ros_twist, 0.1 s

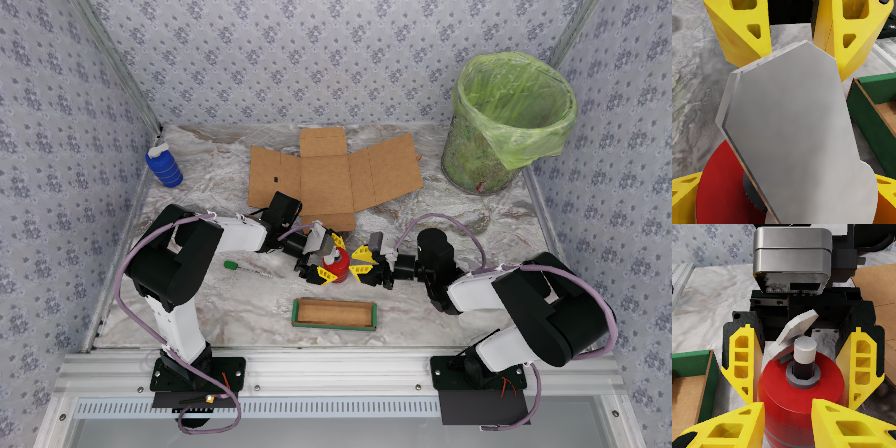R 222 -44 103, 21 95 -23, 97 -23 -2, 23. L 242 2 58, -25 -89 -39, -96 27 1, 70. Camera -112 -1 853, 50 0 -87, 0 -100 -1

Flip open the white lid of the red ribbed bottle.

right_twist: {linear: {x: -0.005, y: 0.002, z: 0.000}, angular: {x: 0.00, y: 0.00, z: 0.00}}
right_gripper: {position: 0.025}
left_twist: {linear: {x: -0.002, y: 0.003, z: -0.053}, angular: {x: 0.00, y: 0.00, z: 0.00}}
left_gripper: {position: 0.059}
